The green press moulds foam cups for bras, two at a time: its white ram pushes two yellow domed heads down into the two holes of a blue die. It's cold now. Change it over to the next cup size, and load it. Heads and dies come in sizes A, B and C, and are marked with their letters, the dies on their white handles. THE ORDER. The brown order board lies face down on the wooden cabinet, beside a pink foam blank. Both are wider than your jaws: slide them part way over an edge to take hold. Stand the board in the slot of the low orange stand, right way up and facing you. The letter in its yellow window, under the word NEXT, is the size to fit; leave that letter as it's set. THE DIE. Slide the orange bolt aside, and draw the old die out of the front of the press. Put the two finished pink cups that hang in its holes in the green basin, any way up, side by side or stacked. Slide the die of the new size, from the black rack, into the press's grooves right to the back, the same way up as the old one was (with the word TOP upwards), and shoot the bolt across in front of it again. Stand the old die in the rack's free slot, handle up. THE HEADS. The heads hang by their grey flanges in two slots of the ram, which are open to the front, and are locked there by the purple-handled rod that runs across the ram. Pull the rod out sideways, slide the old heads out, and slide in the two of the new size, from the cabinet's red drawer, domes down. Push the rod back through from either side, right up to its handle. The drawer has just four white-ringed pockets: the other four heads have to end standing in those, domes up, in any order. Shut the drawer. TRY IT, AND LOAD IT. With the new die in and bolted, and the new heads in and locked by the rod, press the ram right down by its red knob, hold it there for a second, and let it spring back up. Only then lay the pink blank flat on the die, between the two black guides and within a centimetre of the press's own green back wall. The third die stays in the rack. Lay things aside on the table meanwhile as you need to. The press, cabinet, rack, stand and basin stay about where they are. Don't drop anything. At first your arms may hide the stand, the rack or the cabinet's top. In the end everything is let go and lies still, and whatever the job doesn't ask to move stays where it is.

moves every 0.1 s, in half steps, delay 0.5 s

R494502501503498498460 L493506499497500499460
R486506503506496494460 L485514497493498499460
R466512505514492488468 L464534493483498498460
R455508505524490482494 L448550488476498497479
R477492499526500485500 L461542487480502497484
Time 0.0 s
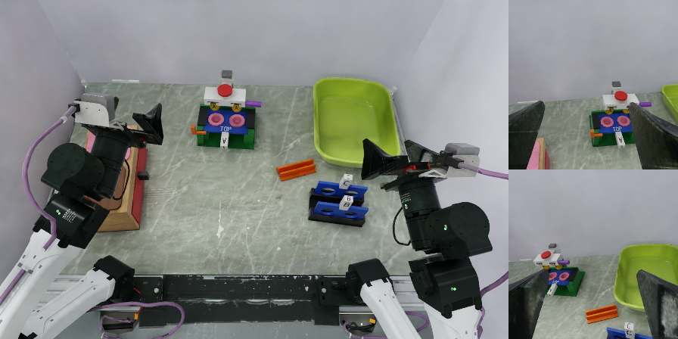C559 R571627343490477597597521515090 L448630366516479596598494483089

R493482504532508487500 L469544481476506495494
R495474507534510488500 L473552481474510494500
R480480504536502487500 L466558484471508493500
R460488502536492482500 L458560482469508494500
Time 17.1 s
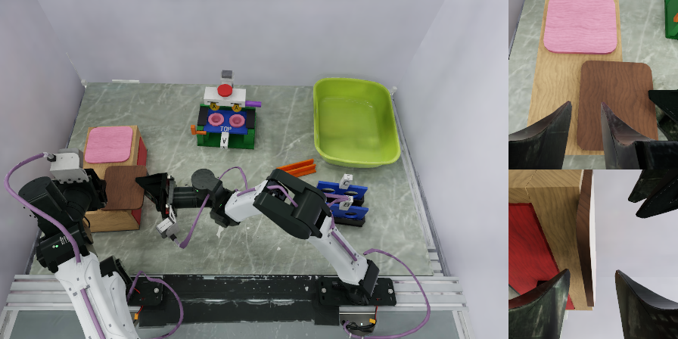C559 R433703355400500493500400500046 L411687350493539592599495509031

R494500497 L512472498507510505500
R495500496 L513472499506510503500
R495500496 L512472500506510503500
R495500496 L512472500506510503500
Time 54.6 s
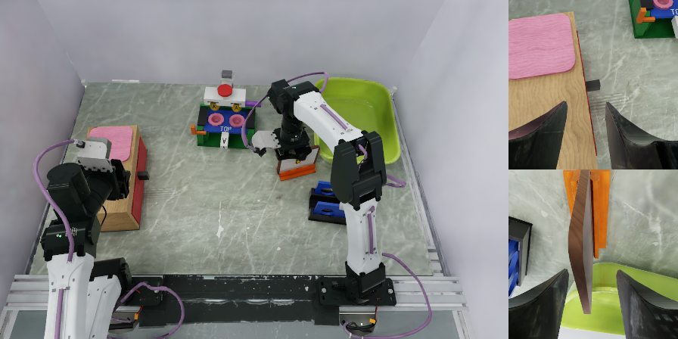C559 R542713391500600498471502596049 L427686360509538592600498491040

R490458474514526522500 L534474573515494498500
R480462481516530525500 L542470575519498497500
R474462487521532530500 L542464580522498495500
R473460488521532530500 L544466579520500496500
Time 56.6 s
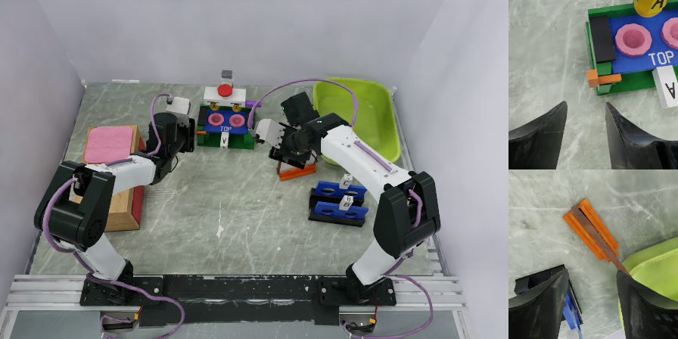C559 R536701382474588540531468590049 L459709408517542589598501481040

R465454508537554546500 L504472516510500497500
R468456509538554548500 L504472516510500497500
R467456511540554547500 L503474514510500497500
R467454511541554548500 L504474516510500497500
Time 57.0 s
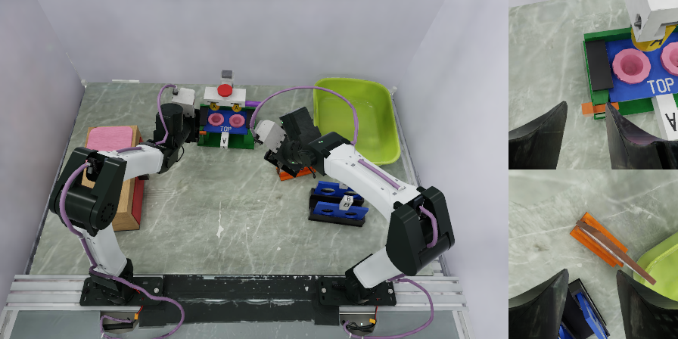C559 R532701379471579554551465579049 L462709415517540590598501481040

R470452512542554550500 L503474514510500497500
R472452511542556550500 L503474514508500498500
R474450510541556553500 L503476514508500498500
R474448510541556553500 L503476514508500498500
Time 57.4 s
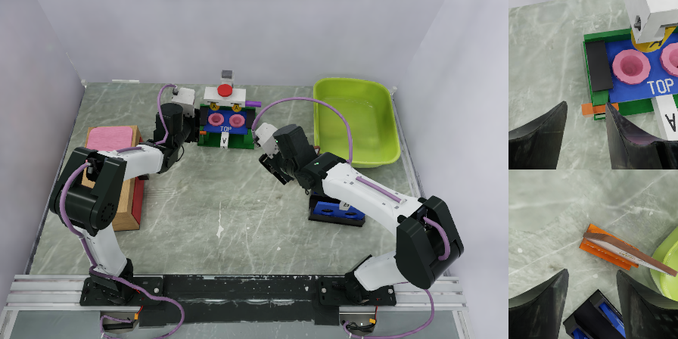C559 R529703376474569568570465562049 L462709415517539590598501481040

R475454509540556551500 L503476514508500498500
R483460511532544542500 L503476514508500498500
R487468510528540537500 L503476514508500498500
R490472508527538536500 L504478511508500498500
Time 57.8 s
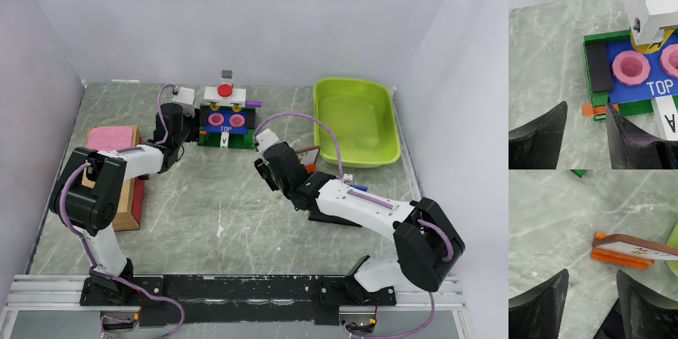C559 R525705374481556581585468542049 L462709416517539590598501481040

R486472503527538536500 L502484508
R484478500526538534500 L500492504
R487478498526538534500 L499496503
R494476501521532530500
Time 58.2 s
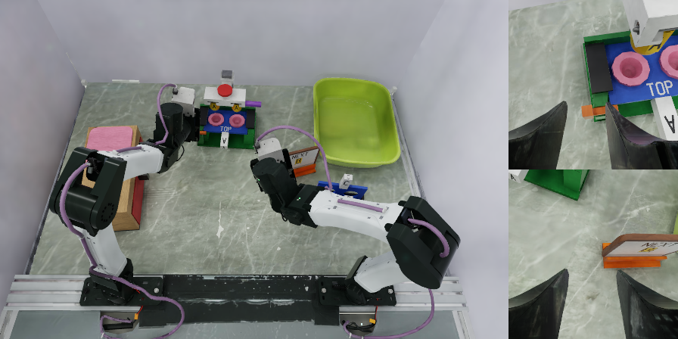C559 R522703373490542590595478521049 L462708416517538591598501481040

R497472502518526524500
R498472505516520521500
R497472504512516518500
R495476503510512515500
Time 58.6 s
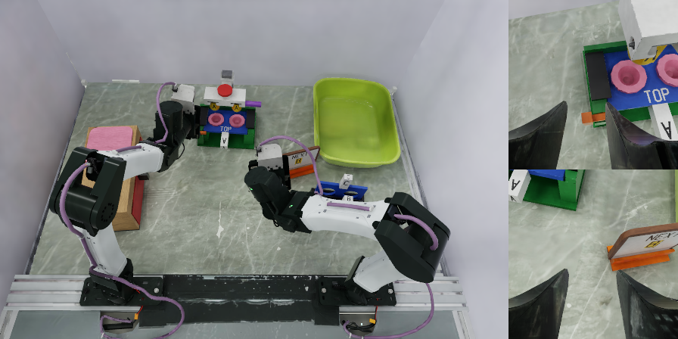C559 R520704372500533595599488505049 L462706417518536592598500481040

R495476503509508511500
R495476503508506510500
R494478501508506510500
R494478501508506510500
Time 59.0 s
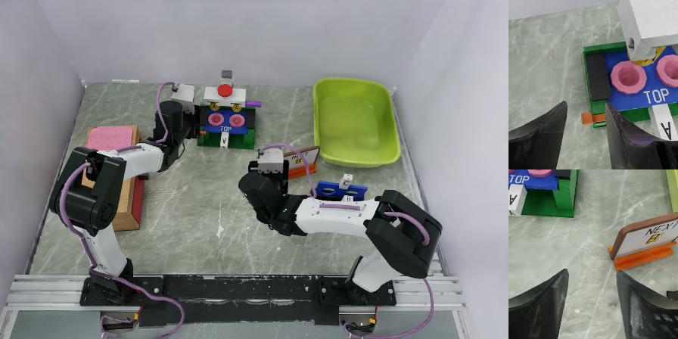C559 R520703372505529596600493497049 L462706417518535592598500481040

R495478503508506510500
R495478503508506510500
R494478501508506510500
R494478501508506510500
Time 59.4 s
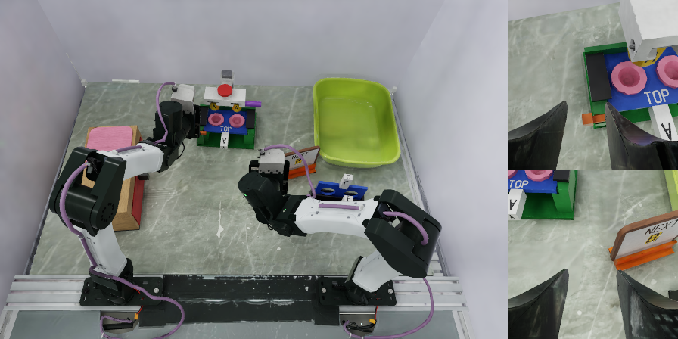C559 R520703372506528596600495495049 L462706417518535592598500481040

R494478501507506508500
R494478501507506508500
R494478501507506508500
R494478501507506508500
R494478501507506508500 L500504500
R495480503507504508500 L500510500497502499500
R496482505506504506500 L499522498493502499500
R496484505505502504500 L499534498490504499500
R494484506503502505500 L501542497488506500500
R493484504503500505500 L502548495487506498500
R491484505503500505500 L502540495490506499500
R491486505 L503528494492506498500
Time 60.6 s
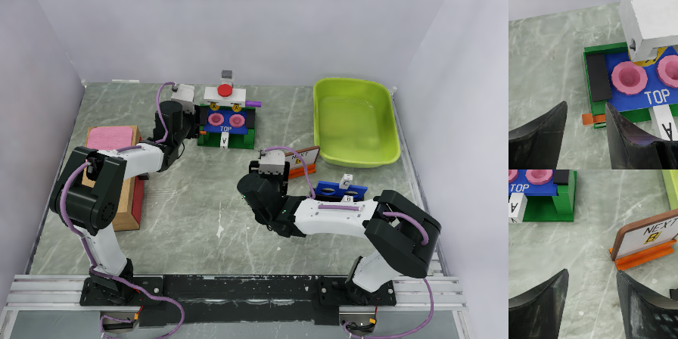C559 R520703372508526596600497493049 L462706418518536592598500481040

R493486504 L500516496496502500500
R493484504 L494508497498498501500
R493486504 L478506498498488505500
R493486504 L466506501499480507500
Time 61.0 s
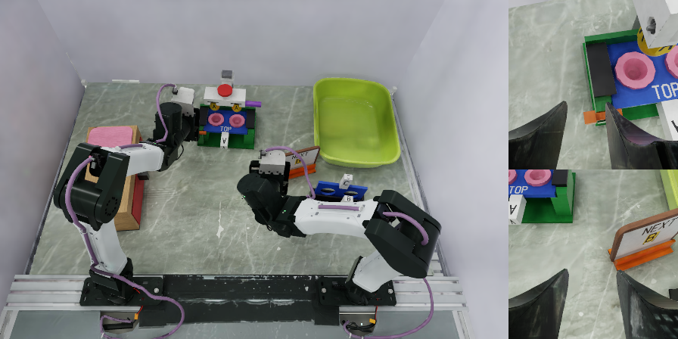C559 R520702372508526596600497492049 L461712418519540590598500479040

R493486504 L449506503500470512500
R491484505 L436506504502464515500
R491484505 L436506504502464515500
R493486504 L435506502502464515500
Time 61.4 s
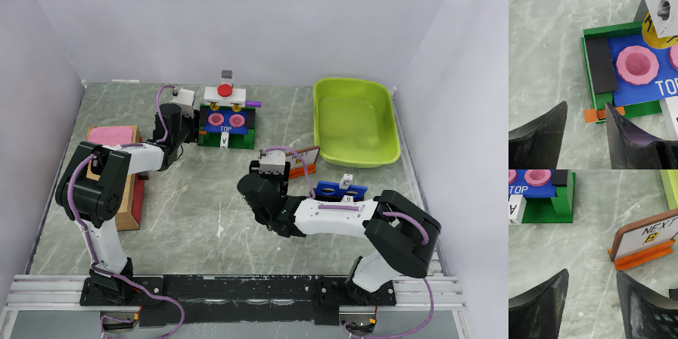C559 R520702372508526596600497492049 L461714418520541589598499478040

R493486504 L445508501501470513500
R493486504 L452508499500474512500
R493486504 L456508499499476510500
R493486504 L461508499498480508500
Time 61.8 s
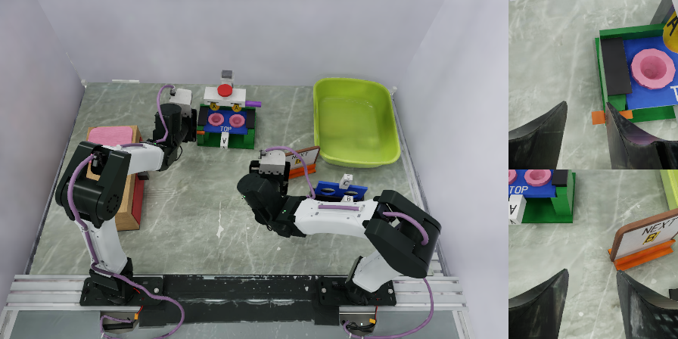C559 R520702372508526596600497492049 L457714419511541591599503487040

R493486504 L470508499498484505500
R493486504 L476508497497488504500
R495490503 L480508497497492504500
R498494501 L485508497497492504500
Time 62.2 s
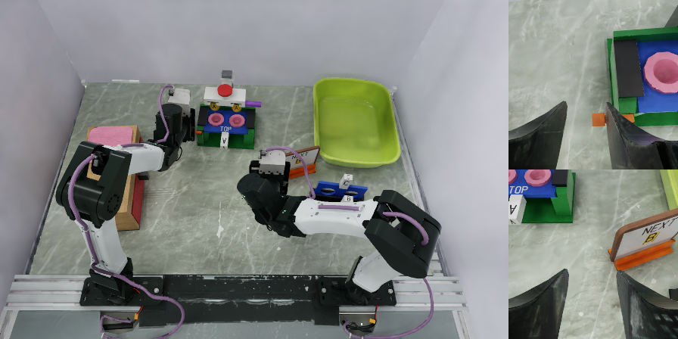C559 R520702372508526596600497492049 L455714419506540591600505492041

L489508497497496502500
L495508496497500499500
L500508496
L498508497
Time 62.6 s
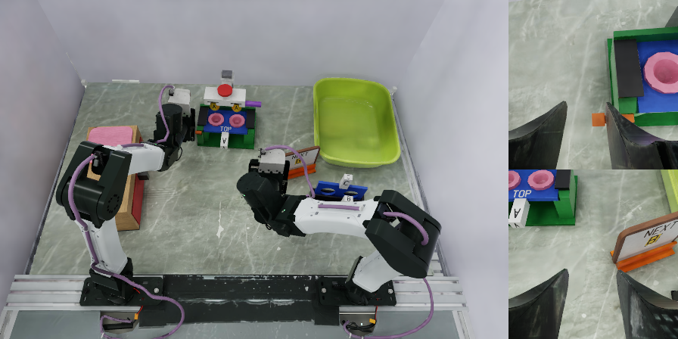C559 R519701373508525596600499492049 L455714419506540591600505492041

L498508497
L498508497
L498508497
L498506497
L498506497
L498506497
L498506497
L498506497
L498506497
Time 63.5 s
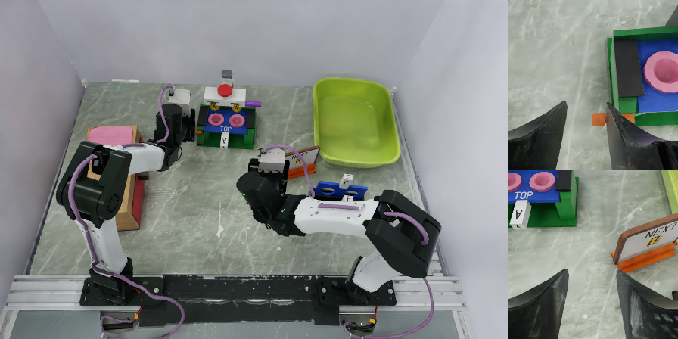C559 R519701373508525597600499492049 L455714419506541591600505492041

L498506497
L498506497
L498504497
L498504497
L498504497
L498504497
R492504507 L501502493499504498500
R483508514 L502500487501506497500
R460514531503500501500 L504494475504510495500
R439526547504500500500 L505486460507514492500
R443532545 L507478459508514493500
R445534549504500495500 L504462457508514493500
R442526553505500497500 L504454459510514494500
R434524562506500499500 L501448456512512493500
R450524550 L501452465511510496500
R454528549504502495500 L492450473510508497500
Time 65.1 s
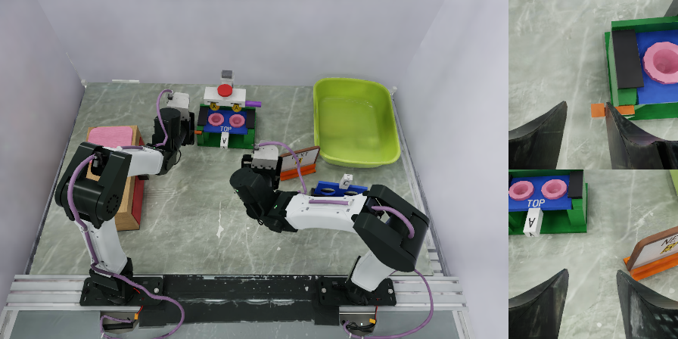C559 R513701376507523597600501493049 L455716416509541591599503489041

R454530549504502495500 L483452477508506498500
R449532556504502495500 L475456475504506500500
R460534547502502495500 L477466471503506501500
R472532541501502493500 L479474475499508503500
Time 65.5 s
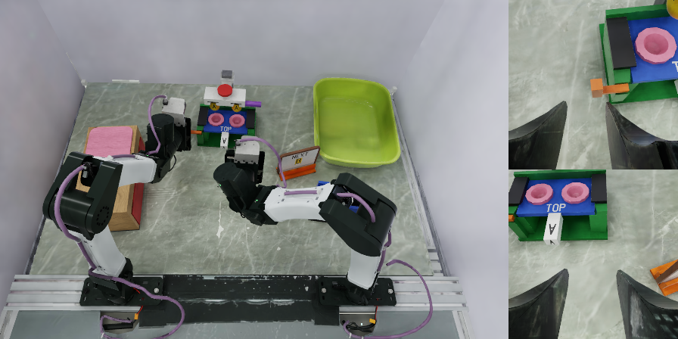C559 R501705384506520598600502494049 L454712409514539591599501485041

R479528537502502495500 L478486478497508504500
R480526534502502495500 L478490480496508505500
R487530530501502493500 L480488481497506504500
R491530525498502492500 L488486482497508504500
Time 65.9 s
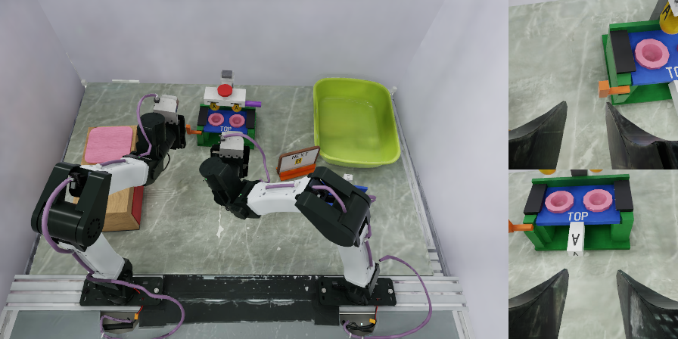C559 R493706389505518598600503494049 L451706409514534593599499485041

R495528524499502494500 L493484483499508503500
R498528522499502494500 L492484486499508503500
R502530520498502492500 L490482487499506503500
R503532519498502492500 L490480490501506502500
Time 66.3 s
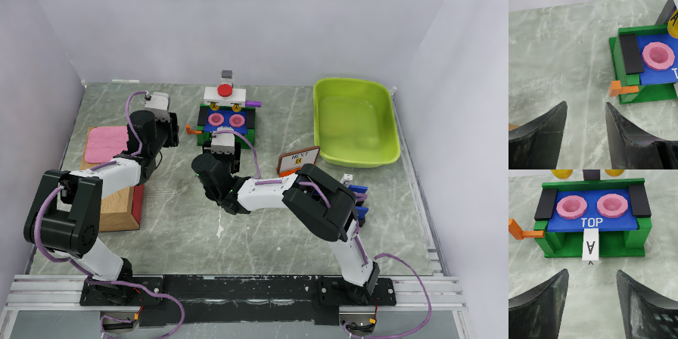C559 R488707393505516599600503494049 L447703408514535593599499485041

R505530518498502492500 L495478491501506502500
R506528515497502495500 L502478492503508501500
R508526514497502495500 L505478493503508501500
R508526514497502495500 L508476493504508503500
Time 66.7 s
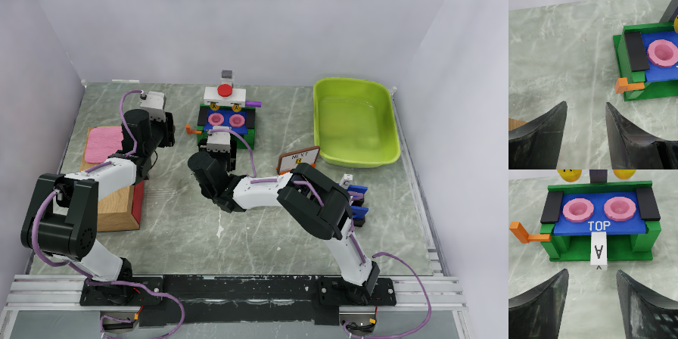C559 R485708395505515599600503494049 L444703407514536592599499485041

R508526514497502495500 L506476494505506502500
R510526513497502495500 L506474494505506502500
R510528513497502495500 L506474494505506502500
R509528511497502495500 L506474494505506502500
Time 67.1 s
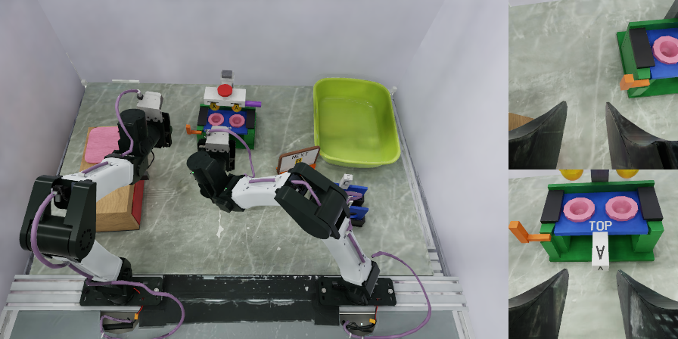C559 R485708396505515599600502494049 L442703406515537592599499485041

R509528511496502493500 L506474494505506502500
R509528511497502495500 L504476495505504502500
R509528511497502495500 L506476494505506502500
R509528511497502495500 L505478497505504502500
R509528511496502493500 L505486497
R509528511496502493500 L505488497
R509526511497502495500 L505488497
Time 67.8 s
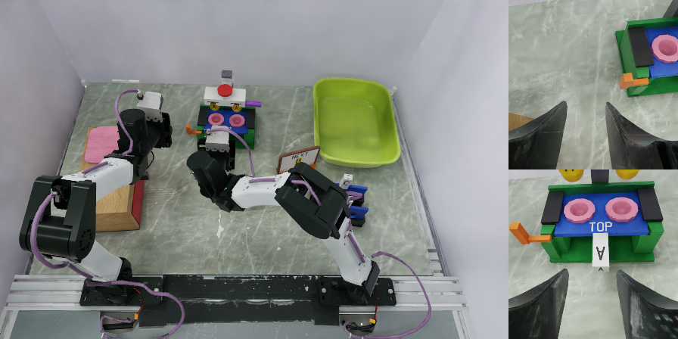C559 R485708396505515599600503494049 L442703406515537591599499484041

R507520508 L505488497
R507518508 L505488497
R507518508 L505488497
R505518509 L505490497
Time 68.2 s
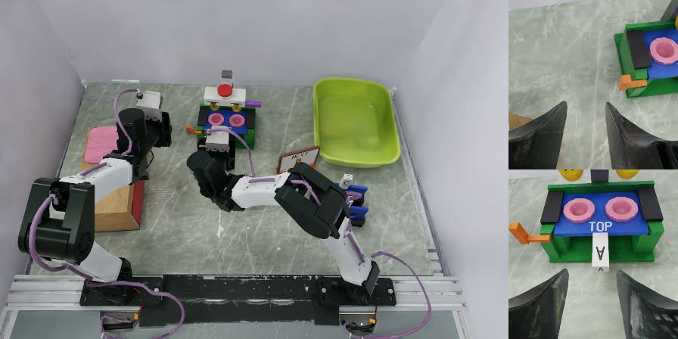C559 R485709396506515599600502494049 L443701406516536592599499483041

R505518509 L505492497
R505518509 L503498498
R507518508 L503502498
R506518506 L503502498
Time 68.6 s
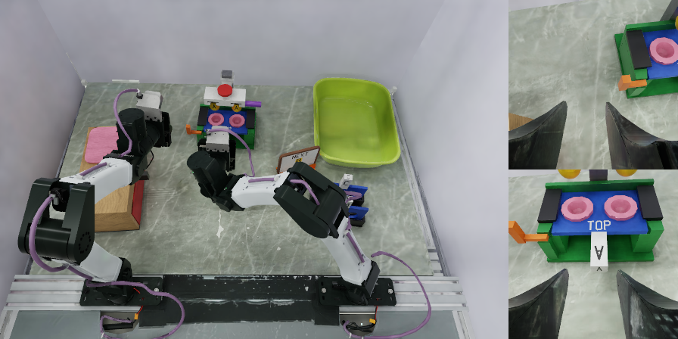C559 R485709396506515599600502494049 L443701406516536592599500483041

R506516506 L503502498
R503512505 L503502498
R502510503
R502510503
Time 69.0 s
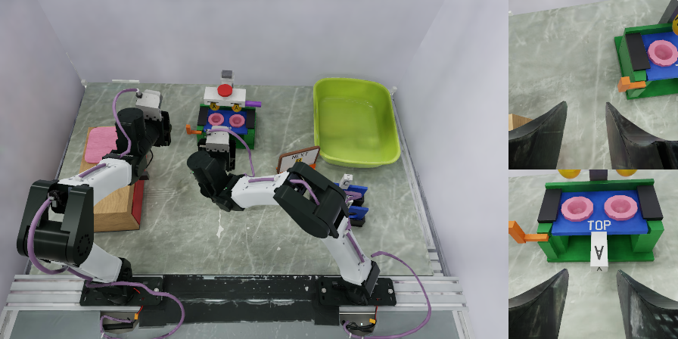C559 R485709396506515599600502494049 L443700406516535592599500483041

R502510503
R502510503
R502510503
R502510503
R502508503
R501502502
R501500502
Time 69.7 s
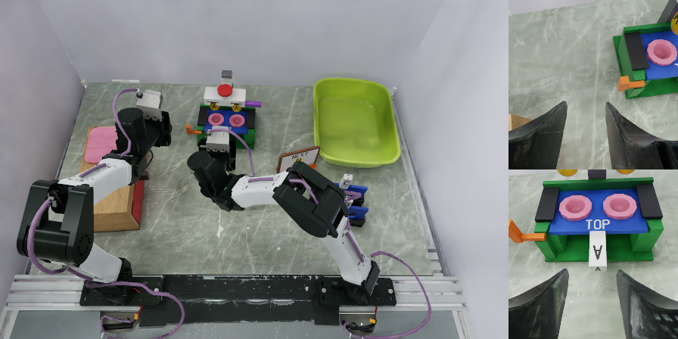C559 R485710397506516599600501493049 L443700406516535592598500482041

hold
hold
hold
hold
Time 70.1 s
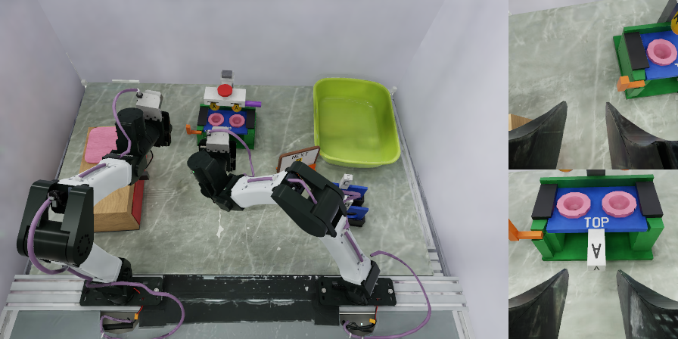C559 R486712397507516598600500493049 L443700406516535592598500482041

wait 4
R500500504
R500504509
R501510522
R502518536
R500528546
R501532547
R496524534
R490516528
R488510523501494502500
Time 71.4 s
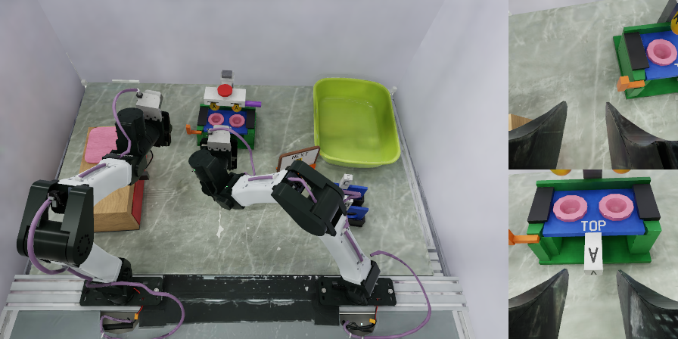C559 R487712399508516598600500492049 L443700406516535592598500482041

R489508525
R487510518
R491512517
R494510517
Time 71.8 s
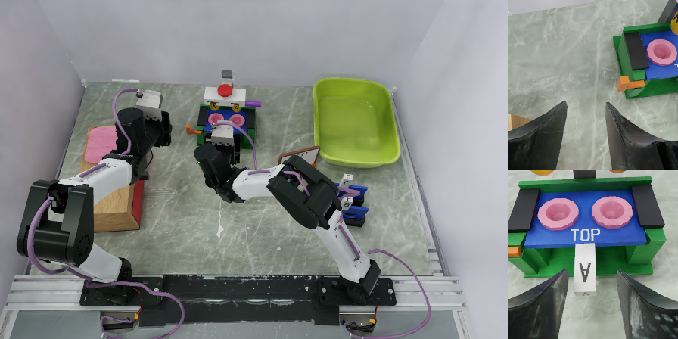C559 R489717406510516598599499490049 L443700406516535592598500482041

R491508517
R492508514
R491508512
R491508509
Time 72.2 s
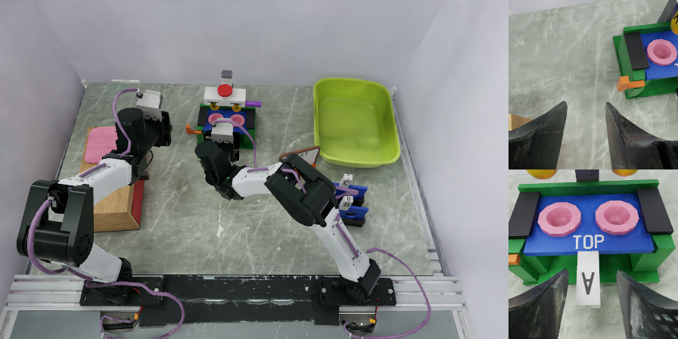C559 R489718410509516598600499491049 L443700406516535592598500482041

R490506506
R490504503
R490504503
R491504500
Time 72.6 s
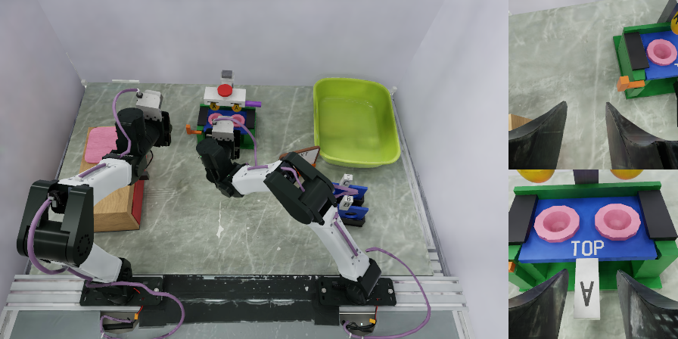C559 R489719412509516598600500491049 L443700406516535592598500482041

R491504500
R491504500
R491504500
R491504500
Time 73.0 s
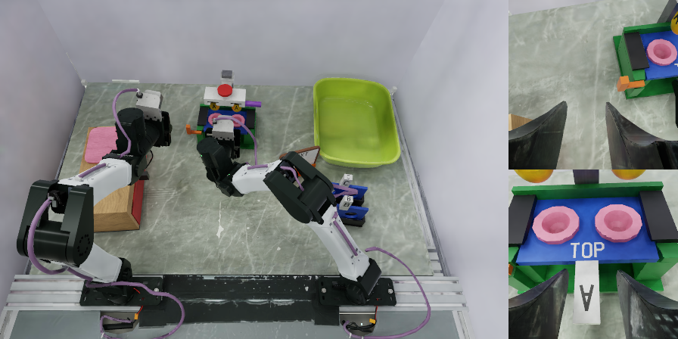C559 R489719413509516598600500491049 L443700406516535592598500482041

R491504500
R491504500
R494504501
R496504500
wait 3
R499500498500500500460
R500500496500500500460
R499500487500500500462
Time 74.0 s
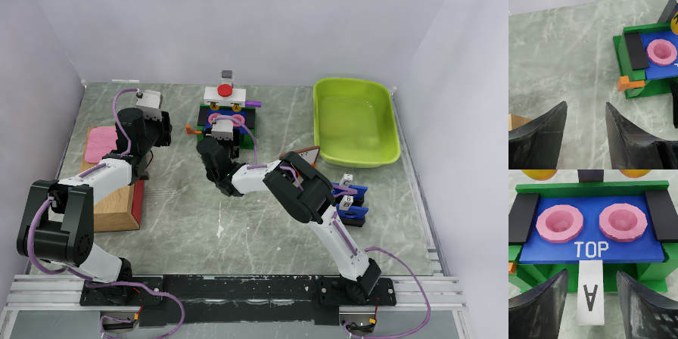C559 R488720413508516598600500492049 L443700406516535592598500482041

R497500479500500500479
R499500466500500500479
R503500455500500500479
R503500443
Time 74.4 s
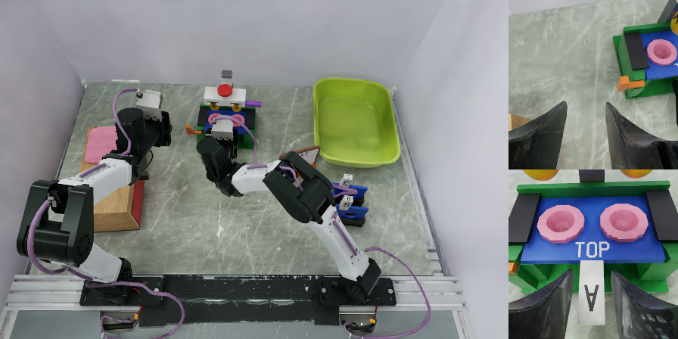C559 R488720413507516598600500493030 L443700406516535592598500482041

R502498433
R501498428
R501496428
R501494428
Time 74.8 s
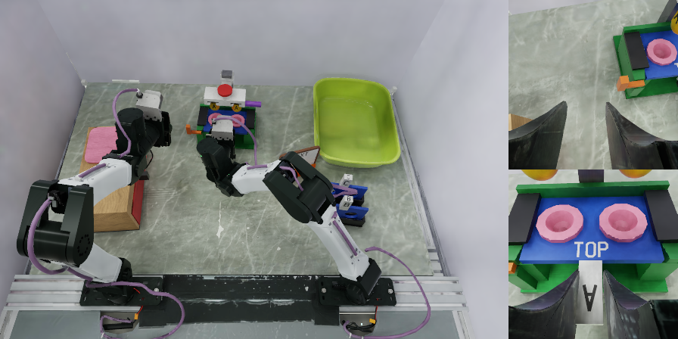C559 R488720413507515599600500493022 L443700406516535592598500482041

R501490428
R500486427
R502482426
R502476426
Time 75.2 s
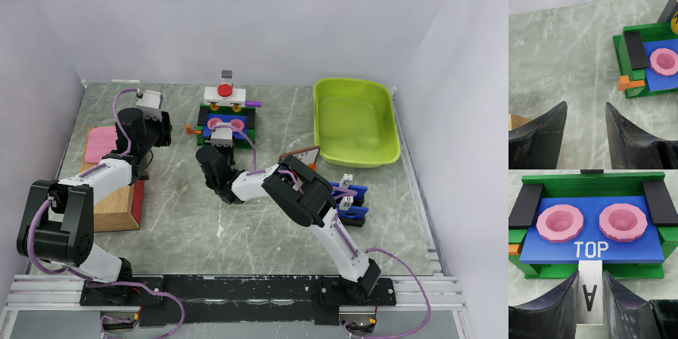C559 R487720407507514599600500493022 L443700406516535592598500482041

R502470426
R501464424
R505460422498502501490
R512460418497502502490
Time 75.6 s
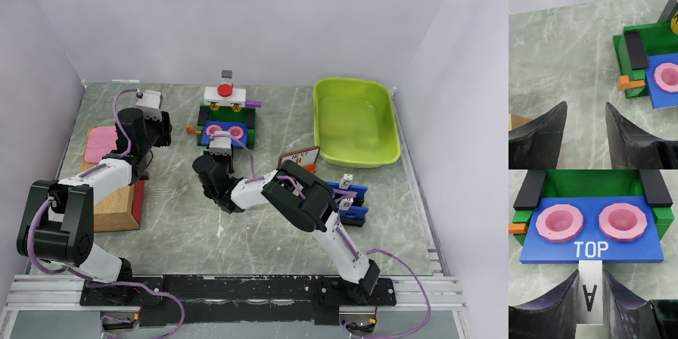C559 R487720400508514599600500492022 L443700406516535592598500482041

R520460416497500504490
R537470413495494503490
R551480415495490503490
R556492419493486504490
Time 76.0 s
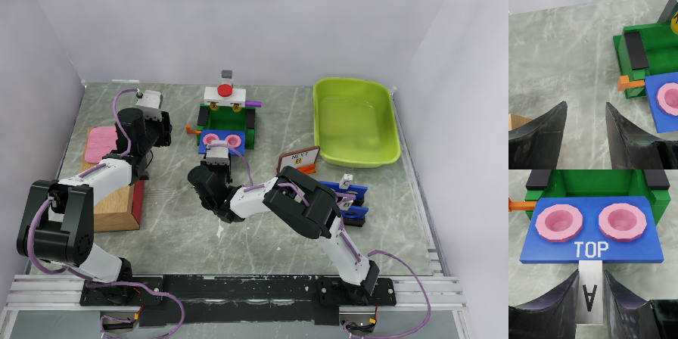C559 R485719391506516599600498495022 L443700406516535592598500482041

R548500421492480507490
R530504435492482511490
R517506447494484515490
R503506469498490517490
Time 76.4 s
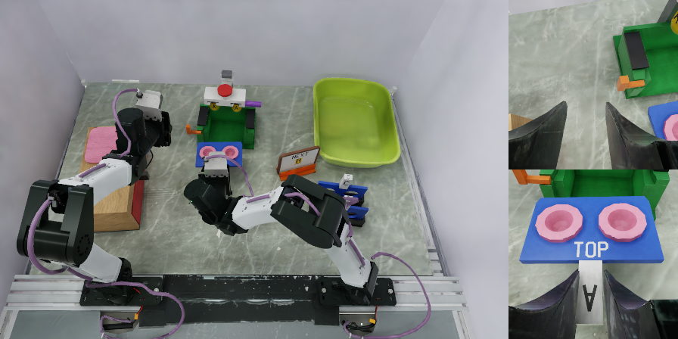C559 R486718379500520598600496501022 L443700406516535592598500482041

R498508480502494515490
R498498488504498516490
R497504490505500513490
R503518489502502508490
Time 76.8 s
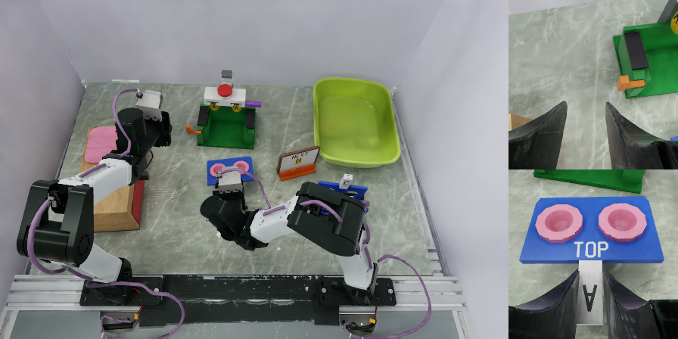C559 R494723368493527596599492510022 L443700406516535592598500482041

R507526487
R508522486
R507516487
R507514487501502506490
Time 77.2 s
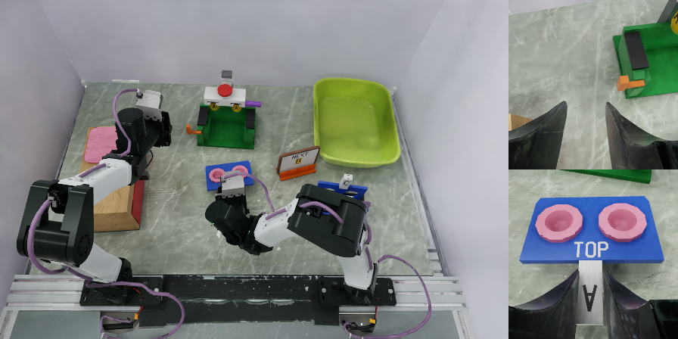C559 R493725367488527595599497514022 L443700406516535592598500482041

R508516489501502506490
R509514488
R509510488
R509508488503502505490
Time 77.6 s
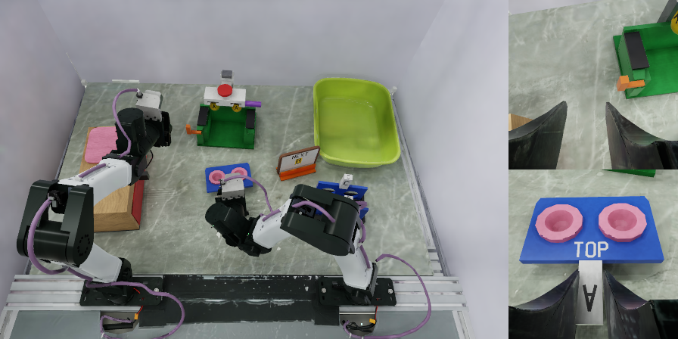C559 R493728367488527595599497514022 L443700406516535592598500482041

R508504489503502505490
R509504488
R511502487
R511500487
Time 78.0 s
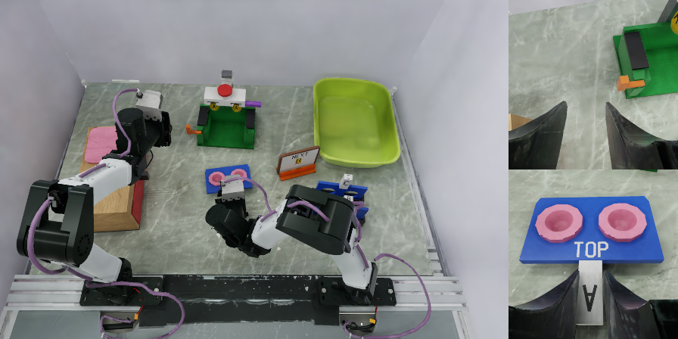C559 R493730367488527595599497514022 L443700406516535592598500482041

R511500487
R511500487
R508498489
R506496494
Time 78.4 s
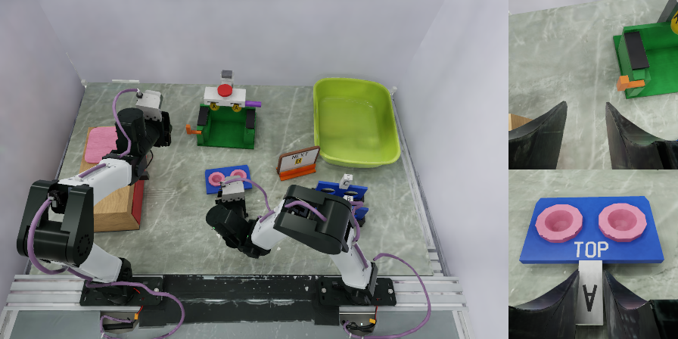C559 R493731367487527595599498514022 L443700406516535592598500482041

R508496498
R509496500
R510496501
R510496501
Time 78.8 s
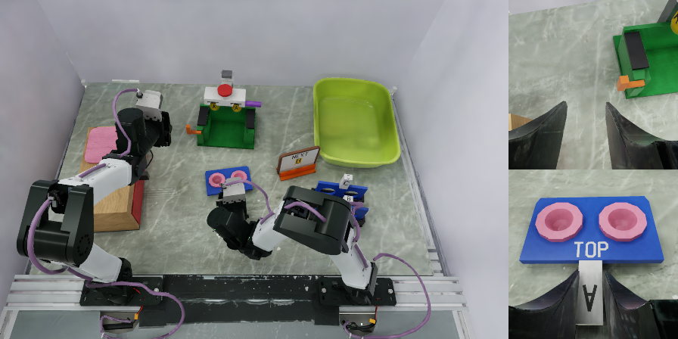C559 R493732366487527595599499514022 L443700406516535592598500482041

R510496501
R509496500
R509496500
R510496501
R510496501
R509492500500504500534
R507488501502504499534
R509470500501502497531
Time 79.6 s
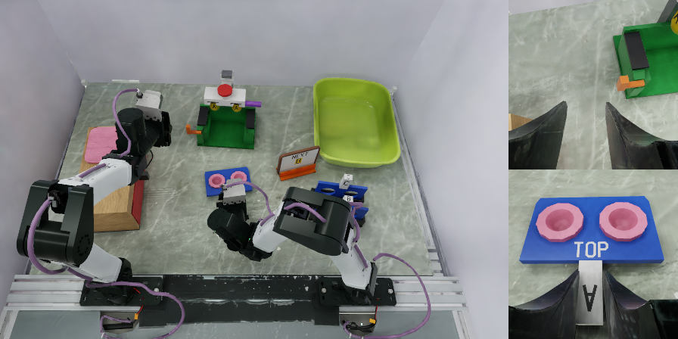C559 R493732365486526595599500514022 L443700406516535592598500482041

R507450501
R508430502496502497500
R509416504494502497500
R512430509484500493500
R509446516476500490500
R508466523465498487500
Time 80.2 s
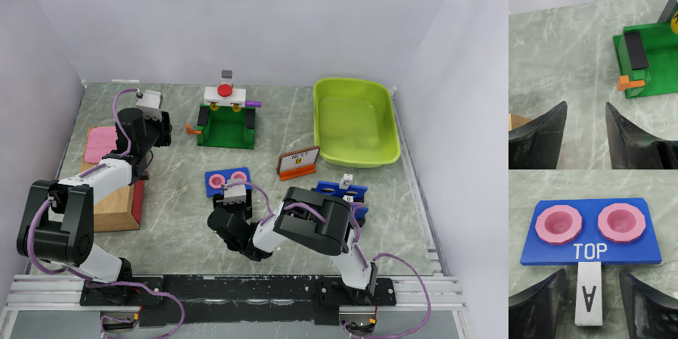C559 R493731365487526596599500514055 L443700406516535592598500482041

R512484525457498485500
R517496523450496484500
R519498517448494485500
R518496513447492486511
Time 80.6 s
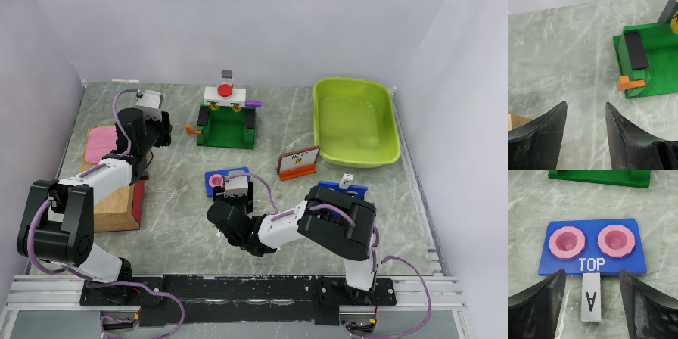C559 R493719365487527595599502513055 L443700406516535592598500482041

R519492510446492489511
R518490508446494489508
R519492505446494489500
R520500503445494487500
